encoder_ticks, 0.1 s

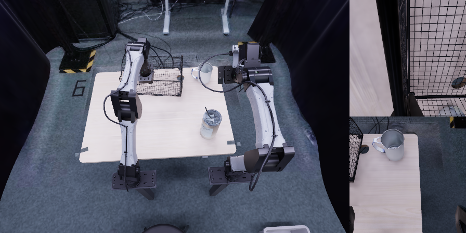R joints 0 76 89 -59 0 0, 348 -227 327, 70 0 -72, 1 -100 0, 97. L joints -9 134 140 -89 6 -94, 460 139 165, 10 -12 -99, 99 -9 11, 3. Camera -196 25 949, 49 0 -87, -5 -100 -2
2050,2912,3066,1372,2048,2048,97,1942,3572,3642,1030,2112,982,3

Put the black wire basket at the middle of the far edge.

2050,2912,3066,1372,2048,2048,98,1931,3617,3746,1017,2130,909,0
